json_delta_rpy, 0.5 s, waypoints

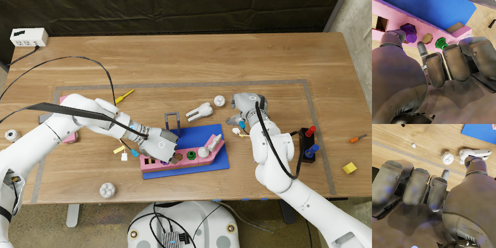R 537 -175 166, 10 11 -99, -91 41 -5, 35, tips -65 -142 228, -62 -188 229, -31 -146 129, -10 -149 126, 9 -156 117. L 427 52 92, 26 -8 -96, -18 -98 3, 27, tips -51 146 218, -50 182 219, -20 149 122, 1 151 118, 20 157 110. Camera 107 0 1036, 42 -2 -91, -6 -100 0

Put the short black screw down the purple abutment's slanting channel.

{"right": {"position": {"x": 11.4, "y": -122.0, "z": -31.3}, "rotation": {"roll": 10.6, "pitch": -4.5, "yaw": -32.8}, "grip": 0.35, "ring": {"ring_x": 0.0, "ring_y": -0.1, "ring_z": -0.1}}, "left": {"position": {"x": -4.2, "y": 3.3, "z": 22.6}, "rotation": {"roll": 0.2, "pitch": -0.1, "yaw": -0.1}, "grip": 0.32, "thumb": {"thumb_x": 0.3, "thumb_y": 0.6, "thumb_z": -0.2}, "index": {"index_x": 0.2, "index_y": -0.5, "index_z": -0.1}}}
